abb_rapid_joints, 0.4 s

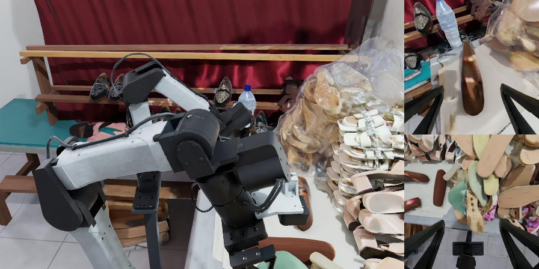R joints -12 76 97 -85 -7 -10, 269 -268 305, 45 2 -89, 0 -100 -3, 98. L joints 9 84 43 -8 -40 -33, 327 389 111, 39 71 -58, 85 -52 -7, 98. Camera 159 -651 763, 2 85 -52, 100 -3 0
T_ROB_R: MoveAbsJ [-12.3,76.1,97.1,-84.8,-6.8,-10.4], vmax, fine, tool0;
T_ROB_R: g_MoveTo 98.2;
T_ROB_L: MoveAbsJ [8.8,84.2,42.7,-8.3,-40.0,-32.9], vmax, fine, tool0;
T_ROB_L: g_MoveTo 98.2;

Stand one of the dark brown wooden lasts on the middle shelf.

T_ROB_L: MoveAbsJ [8.4,84.8,41.3,-3.2,-44.2,-35.7], vmax, fine, tool0;
